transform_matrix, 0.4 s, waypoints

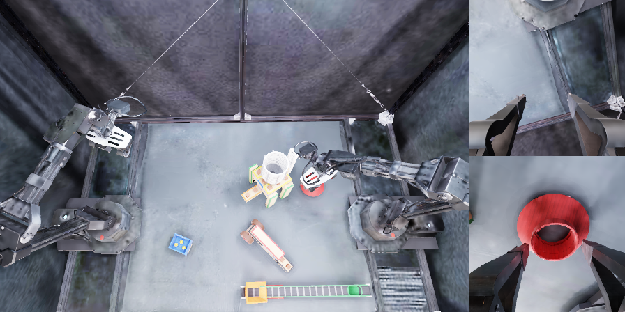R 141 -261 39, -1 -1 -100, 52 -86 0, 58. L 187 400 235, 0 0 -100, 34 94 0, 55. Camera -188 18 1056, 40 2 -92, 0 -100 -2
right matrix: 0.856 0.517 -0.011 0.141 0.517 -0.856 -0.006 -0.261 -0.013 -0.001 -1.000 0.039; gripper: 0.058
left matrix: -0.940 0.341 -0.004 0.187 0.341 0.940 0.002 0.400 0.004 0.000 -1.000 0.235; gripper: 0.055

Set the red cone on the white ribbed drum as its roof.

right matrix: 0.856 0.516 -0.012 0.144 0.516 -0.856 0.000 -0.260 -0.010 -0.007 -1.000 0.034; gripper: 0.059
left matrix: -0.940 0.341 -0.003 0.187 0.341 0.940 0.001 0.400 0.003 0.000 -1.000 0.235
